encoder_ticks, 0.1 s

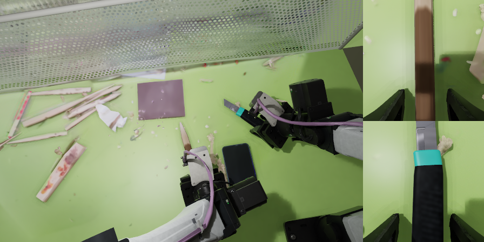R joints 8 91 32 -7 -18 -33, 287 -219 14, 34 36 -87, 70 -71 -2, 48. L joints -75 118 71 -39 -30 -81, 175 -25 17, 49 7 -87, 12 -99 -1, 40. Camera 115 24 708, 29 -5 -95, -15 -99 0
2134,3085,2412,1964,1840,1669,48,1194,3390,2852,1606,1711,1125,40

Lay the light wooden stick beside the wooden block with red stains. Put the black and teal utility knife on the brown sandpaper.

2135,3088,2414,1970,1851,1678,47,1194,3391,2845,1611,1715,1123,39
